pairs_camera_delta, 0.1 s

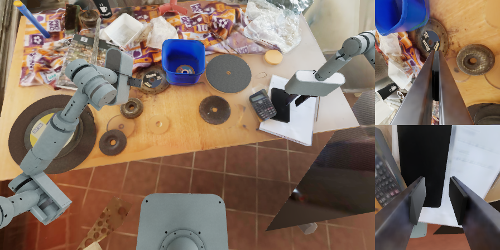R 448 -99 760, 2 36 93, 99 9 -5, 34. L -198 -161 674, 10 -16 98, -20 97 17, 0. Base. Head 0 70. Camera 754, 2 -34 -94

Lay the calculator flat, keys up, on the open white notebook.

R: position x=-47 y=-8 z=-6 rotation rx=-3.0 ry=+2.2 rz=-8.3 grip=+41 | L: position x=+0 y=+0 z=+0 rotation rx=+0.0 ry=+0.0 rz=-0.1
